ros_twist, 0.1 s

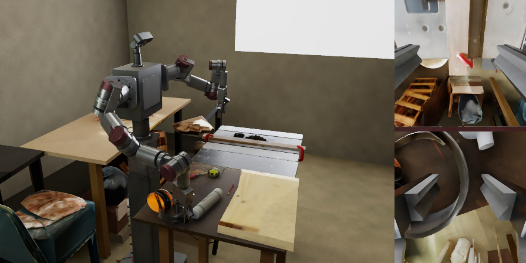R 430 -534 32, -17 31 -93, 86 -41 -30, 50. L 304 475 177, -4 2 -100, 0 -100 -2, 82. Camera 942 -1736 901, -32 88 -34, 94 34 0

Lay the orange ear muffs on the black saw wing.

right_twist: {linear: {x: 0.016, y: -0.001, z: 0.008}, angular: {x: -0.01, y: -0.04, z: 0.00}}
right_gripper: {position: 0.007}
left_twist: {linear: {x: 0.000, y: 0.000, z: 0.000}, angular: {x: 0.00, y: 0.00, z: 0.00}}
left_gripper: {position: 0.082}
